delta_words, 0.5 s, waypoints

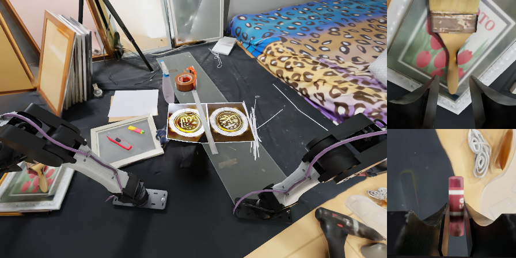R 648 616 281, 63 78 0, 5 -4 -100, 19. L -612 598 301, -24 91 33, 79 -2 61, 42. Camera 722, 0 79 61, 100 0 0

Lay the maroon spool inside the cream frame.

R left 201 up 25 away 50 tipaway 3 ccw 34 tipright 4 close 19 L right 0 open 1
